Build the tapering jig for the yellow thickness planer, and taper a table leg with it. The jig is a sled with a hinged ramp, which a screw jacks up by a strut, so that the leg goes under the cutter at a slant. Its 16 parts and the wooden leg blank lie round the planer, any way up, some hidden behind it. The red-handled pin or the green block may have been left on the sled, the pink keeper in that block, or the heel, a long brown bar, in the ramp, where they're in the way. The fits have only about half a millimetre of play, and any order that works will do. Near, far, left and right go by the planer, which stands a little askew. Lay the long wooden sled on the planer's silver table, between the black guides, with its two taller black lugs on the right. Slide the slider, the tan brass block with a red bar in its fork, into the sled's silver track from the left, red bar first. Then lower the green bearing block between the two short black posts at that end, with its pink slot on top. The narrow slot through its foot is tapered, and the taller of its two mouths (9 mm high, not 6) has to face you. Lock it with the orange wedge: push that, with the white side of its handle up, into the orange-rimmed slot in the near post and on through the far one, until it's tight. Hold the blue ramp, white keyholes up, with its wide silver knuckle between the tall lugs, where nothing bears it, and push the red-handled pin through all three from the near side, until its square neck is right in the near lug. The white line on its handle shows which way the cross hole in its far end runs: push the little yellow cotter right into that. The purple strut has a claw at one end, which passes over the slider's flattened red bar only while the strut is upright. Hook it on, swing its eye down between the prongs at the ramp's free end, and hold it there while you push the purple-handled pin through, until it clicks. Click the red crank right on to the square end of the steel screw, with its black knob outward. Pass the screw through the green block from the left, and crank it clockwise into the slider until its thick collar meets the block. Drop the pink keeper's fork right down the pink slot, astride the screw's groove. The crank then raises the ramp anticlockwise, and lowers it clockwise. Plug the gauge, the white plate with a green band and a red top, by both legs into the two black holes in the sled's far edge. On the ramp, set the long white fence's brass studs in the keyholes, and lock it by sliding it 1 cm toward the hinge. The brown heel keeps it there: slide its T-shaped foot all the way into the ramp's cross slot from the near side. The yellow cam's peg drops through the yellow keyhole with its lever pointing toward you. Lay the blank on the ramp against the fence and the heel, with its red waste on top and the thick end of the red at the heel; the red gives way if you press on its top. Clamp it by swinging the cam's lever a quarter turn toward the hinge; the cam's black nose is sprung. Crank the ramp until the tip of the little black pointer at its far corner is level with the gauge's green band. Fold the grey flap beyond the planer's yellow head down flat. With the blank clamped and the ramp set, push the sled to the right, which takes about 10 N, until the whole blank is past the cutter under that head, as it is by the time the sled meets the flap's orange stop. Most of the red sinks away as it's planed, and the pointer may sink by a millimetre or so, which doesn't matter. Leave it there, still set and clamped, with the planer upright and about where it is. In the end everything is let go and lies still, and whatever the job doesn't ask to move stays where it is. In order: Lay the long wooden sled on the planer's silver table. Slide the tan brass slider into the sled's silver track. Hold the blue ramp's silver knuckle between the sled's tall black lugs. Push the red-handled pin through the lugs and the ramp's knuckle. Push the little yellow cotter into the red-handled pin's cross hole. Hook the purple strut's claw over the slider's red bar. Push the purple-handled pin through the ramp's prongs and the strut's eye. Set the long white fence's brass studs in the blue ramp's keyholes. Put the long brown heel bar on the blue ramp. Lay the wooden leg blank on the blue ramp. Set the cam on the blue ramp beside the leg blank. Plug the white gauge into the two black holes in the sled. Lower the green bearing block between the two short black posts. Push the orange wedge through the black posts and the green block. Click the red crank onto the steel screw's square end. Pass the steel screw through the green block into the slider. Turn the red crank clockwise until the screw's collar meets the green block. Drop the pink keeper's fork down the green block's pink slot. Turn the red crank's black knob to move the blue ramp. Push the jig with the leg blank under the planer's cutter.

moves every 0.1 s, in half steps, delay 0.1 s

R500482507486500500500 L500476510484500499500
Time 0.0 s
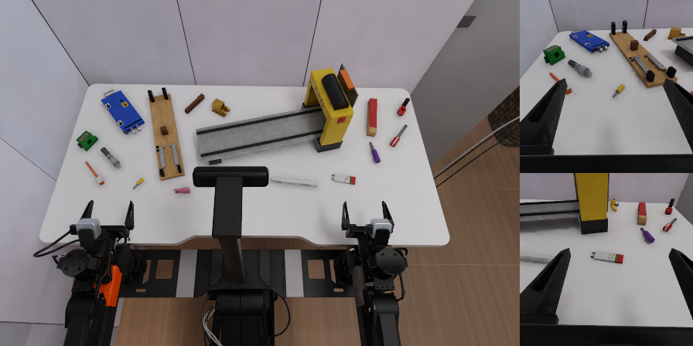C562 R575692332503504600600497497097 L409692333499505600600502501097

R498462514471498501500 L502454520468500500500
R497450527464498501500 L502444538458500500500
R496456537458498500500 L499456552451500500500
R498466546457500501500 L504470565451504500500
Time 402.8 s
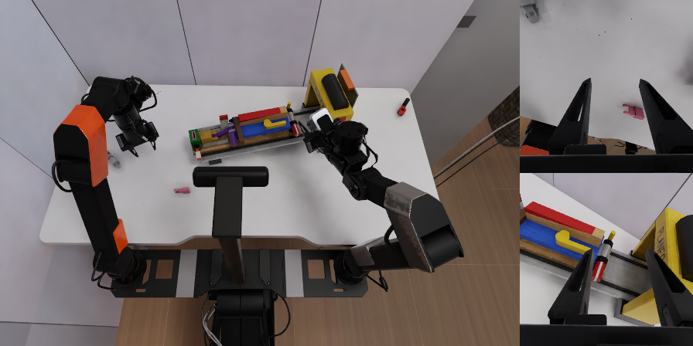C562 R541669385465525590587473541051 L420703376499600498587502550047

R580512488494522512500 L426522513498484501500
R554506489497514507500 L448516509498488501500
R546516490497510507500 L447520508499486498500
R551530489497508509500 L438526509498484497500
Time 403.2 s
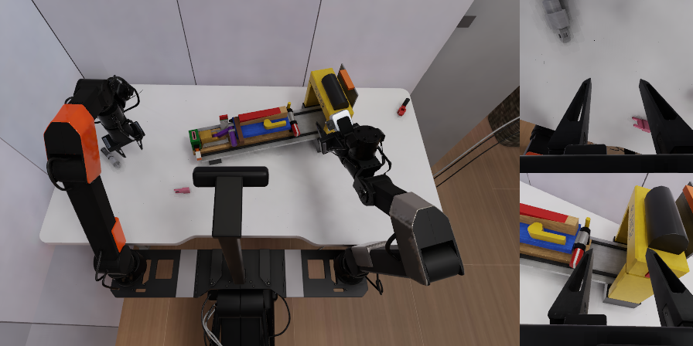C562 R552672384472525593592480533051 L409706378500600498582502557047

R562542488497512509500 L421530509498480497500
R564546487491510508500 L425534504498480497500
R564548487486506508500 L430536498498478497500
R566546490485506506500 L435536494498478494500
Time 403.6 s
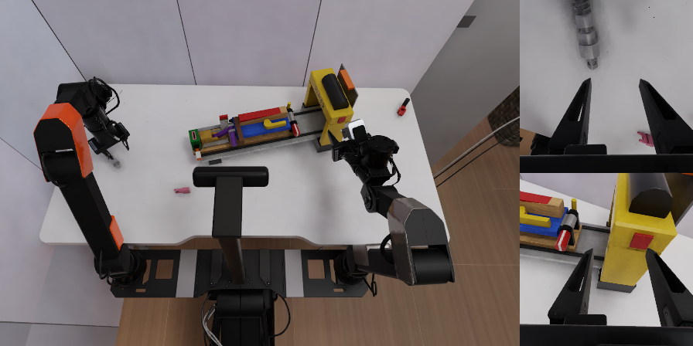C562 R563679381474528592595488530051 L396711379502600497574500567047

R550536495488504504500 L452526497499484496500
R549540507491510504500 L474514498499492498500
R555544516492514506500 L493506500
R563554520487516506500 L496504501
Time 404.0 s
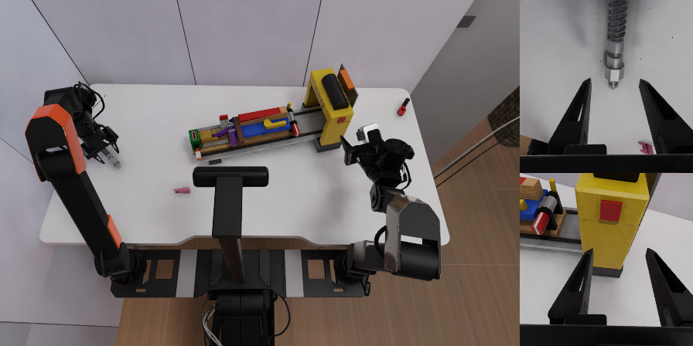C562 R573685382478532592596491526051 L390714378504600497569499572047

R545544515489512505500 L497504502
R545540520492514506500 L498504501
R554540526492516506500 L498504501
R564546533489520505500
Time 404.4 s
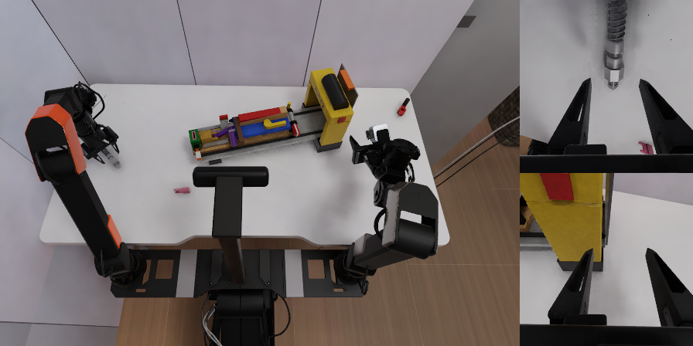C562 R583692386486535592598495517051 L390714378504600497569499572047

R547538526491514504500
R547536528492514503500
R554538533491518504500
R563542539492520506500
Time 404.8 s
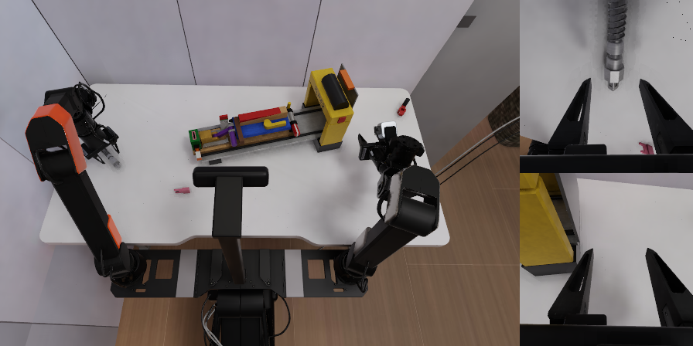C562 R592698391494539592600498507051 L390714378505600497569499572047

R547534528493514505500
R545536530492516503500
R552536537492518503500
R561538543492520503500
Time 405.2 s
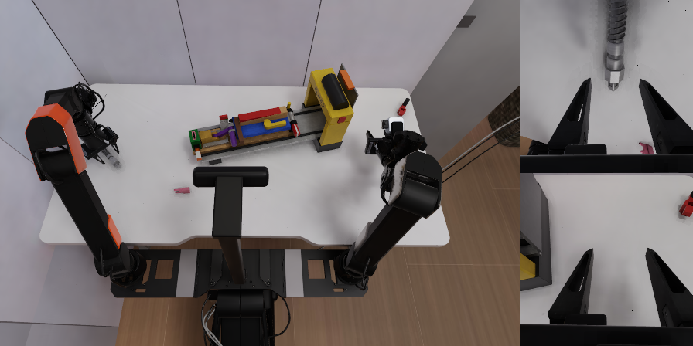C562 R601703398503542591600500496051 L390714378505600497569499572047

R545534530492514503500
R543534531492514503500
R551534538492518503500
R559534547492520503500
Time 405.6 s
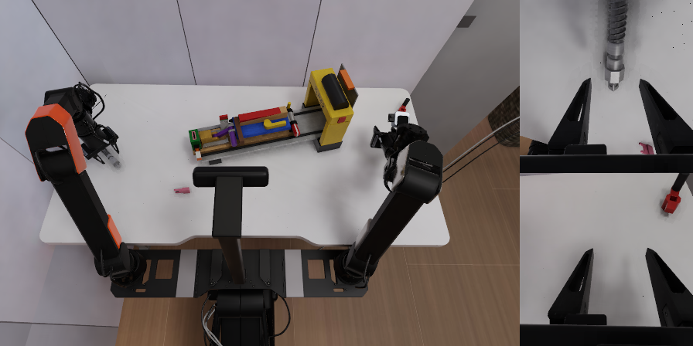C562 R611707405513545588599500485051 L390714378505600497569499572047

R542532532492514503500
R541532535494516502500
R549532542492520503500
R550532548492518503500
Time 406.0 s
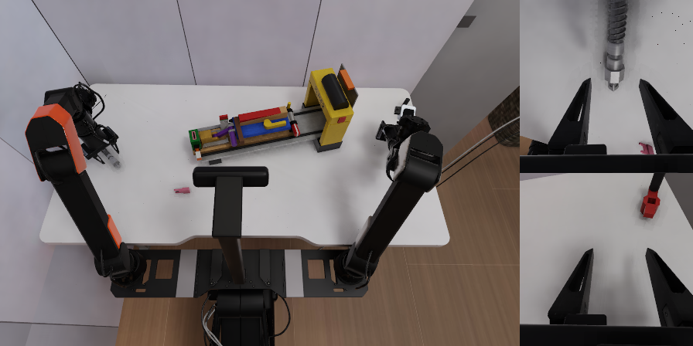C562 R620711412524548584596501473051 L390714378505600497569499572047

R537528535494514502500
R531524530496512501500
R528520529496512501500
R525516529496512501500
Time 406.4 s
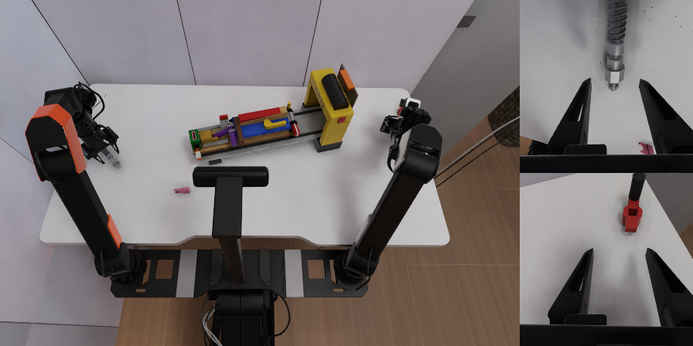C562 R627714419531550581593500464051 L390714378505600497569499572047

R520514522497510502500
R515512519497506502500
R515512514497506500500
R514510512497506500500
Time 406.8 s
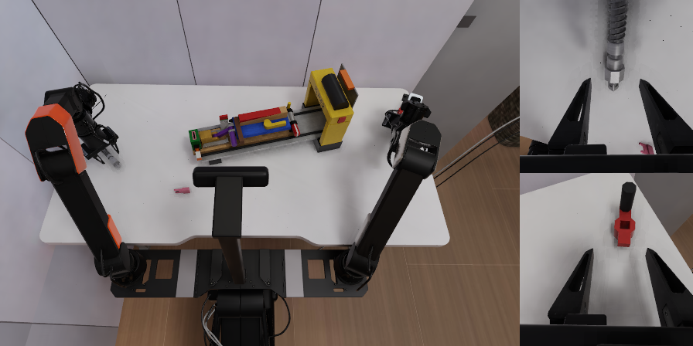C562 R631715422535551578591500459051 L390714378505600497569499572047

R511510512498506501500
R511508512
R510508510497504500500
R507508507
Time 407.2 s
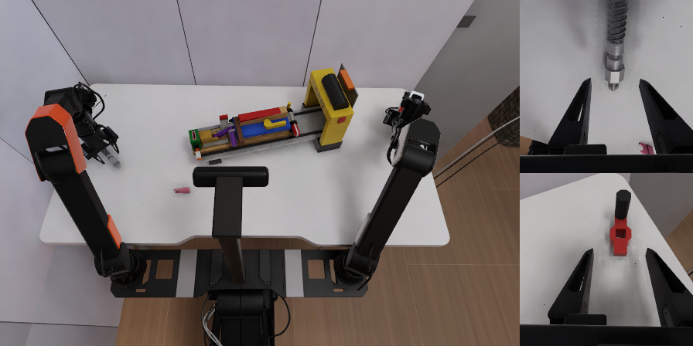C562 R632716425538552577590500456051 L390714378505600497569499572047

R503506505
R501506502
R502506499
R502504499
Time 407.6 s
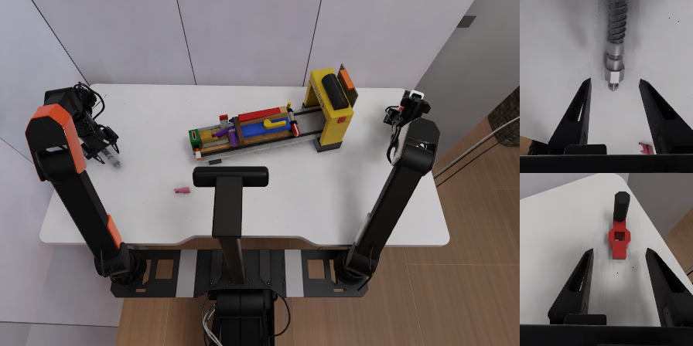C562 R633717425538552576590499456051 L390714378505600497569499572047

hold
R506508508498502501500 L500512500
R509514516 L499522498
R510516518500502503500 L499524496497500500500
R506516513 L500520497
R507514510498502501492 L502516499499502498493
